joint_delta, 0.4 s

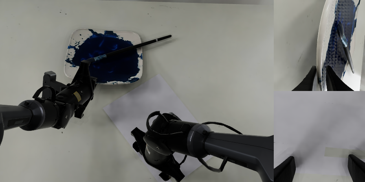R joints 49 107 -58 1 45 103, 174 -32 14, -1 2 -100, -73 -69 0, 71. L joints -24 107 -39 -8 -25 -91, 394 149 52, 74 -23 -63, 60 -19 78, 11. Camera 1 13 723, 48 1 -88, 1 -100 0

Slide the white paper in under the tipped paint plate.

R452571385493546249499 L500500501496505500492
